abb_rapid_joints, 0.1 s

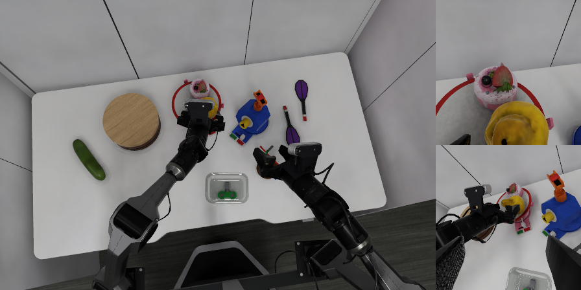R joints 33 58 -58 -7 36 42, 280 -160 358, 77 39 -51, 11 -86 -50, 74. L joints -41 122 -95 46 27 -58, 485 -9 150, 72 -20 -66, -27 -96 0, 78. Camera 65 2 1257, 27 -3 -96, -13 -99 0
T_ROB_R: MoveAbsJ [32.8,57.8,-58.4,-6.7,36.0,41.7], vmax, fine, tool0;
T_ROB_R: g_MoveTo 74.2;
T_ROB_L: MoveAbsJ [-41.0,121.6,-95.2,46.3,27.2,-58.5], vmax, fine, tool0;
T_ROB_L: g_MoveTo 78.4;

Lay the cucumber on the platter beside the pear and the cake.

T_ROB_R: g_MoveTo 75.5;
T_ROB_L: MoveAbsJ [-41.3,120.8,-95.2,45.6,27.5,-57.7], vmax, fine, tool0;
T_ROB_L: g_MoveTo 79.4;
